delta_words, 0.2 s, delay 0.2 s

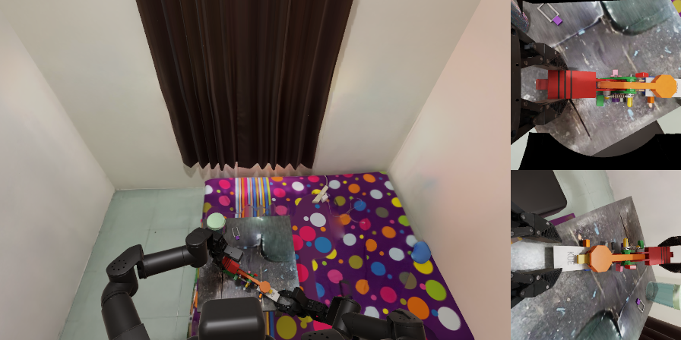R 139 1308 332, -67 65 36, 49 1 87, 43. L -112 1232 465, 17 98 -5, -45 3 -89, 48. Camera 1335, 2 76 65, 100 -2 0

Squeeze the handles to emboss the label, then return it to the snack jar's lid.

R left 2 up 2 away 3 tipaway 0 close 43 L right 0 close 45
